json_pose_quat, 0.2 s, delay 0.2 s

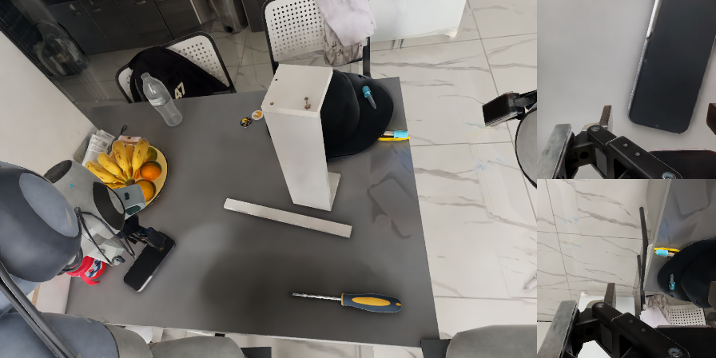R 346 -323 385, 45 0 -90, 1 100 0, 88. L 329 480 67, -7 -4 -100, 35 93 -6, 88. Camera -12 -15 868, 52 17 -83, -2 -98 -21
{"right": {"position": [0.346, -0.323, 0.385], "rotation": [0.229, 0.005, 0.973, 0.001], "gripper": 0.088}, "left": {"position": [0.329, 0.480, 0.067], "rotation": [0.029, -0.179, -0.983, 0.025], "gripper": 0.088}}

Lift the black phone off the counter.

{"left": {"position": [0.308, 0.506, 0.057], "rotation": [0.009, -0.260, -0.966, 0.004]}}
